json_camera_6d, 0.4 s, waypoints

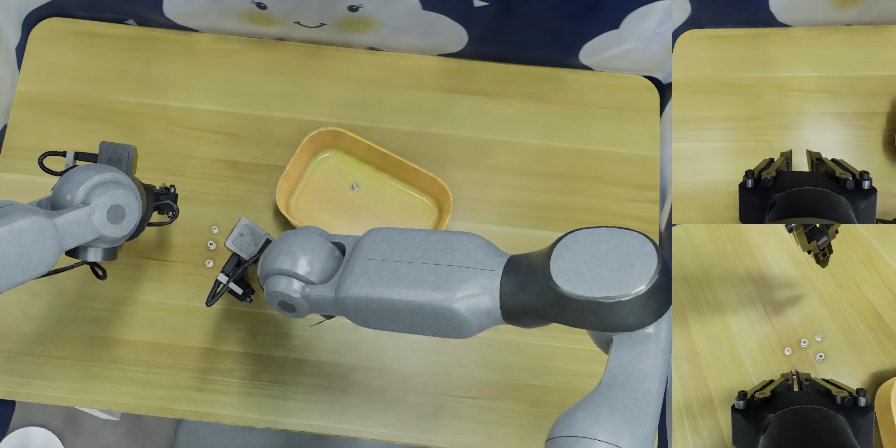R -147 63 1335, -37 4 93, 51 -82 24, 8. L -246 -47 1313, 5 -13 99, 99 11 -4, 20. Camera 1333, 0 -29 -96
{"right": {"position": [-0.147, 0.063, 1.335], "rotation": [-0.774, -0.566, -0.284, 0.513, -0.823, 0.243], "gripper": 0.008}, "left": {"position": [-0.246, -0.047, 1.313], "rotation": [0.103, -0.985, -0.139, 0.993, 0.109, -0.038], "gripper": 0.020}}

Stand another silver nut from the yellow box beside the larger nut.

{"right": {"position": [-0.153, 0.071, 1.348], "rotation": [-0.771, -0.570, -0.283, 0.516, -0.821, 0.245], "gripper": 0.002}, "left": {"position": [-0.246, -0.047, 1.313], "rotation": [0.103, -0.985, -0.139, 0.993, 0.109, -0.039], "gripper": 0.021}}
